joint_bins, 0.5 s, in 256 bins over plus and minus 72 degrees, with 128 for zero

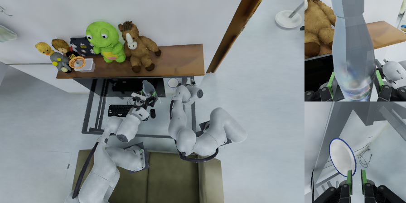R joints -71 -70 110 -150 145 127 1, 485 -228 97, 61 26 -75, -69 -29 -67, 20. L joints -34 -50 -8 -164 14 184 -19, 342 48 566, 74 -58 -34, -61 -79 0, 72. Camera 7 4 1332, 32 5 -94, -29 -95 -15

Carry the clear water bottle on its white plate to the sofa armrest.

125 128 132 130 132 128 125 58 128 128 128 128 128 128 128 97
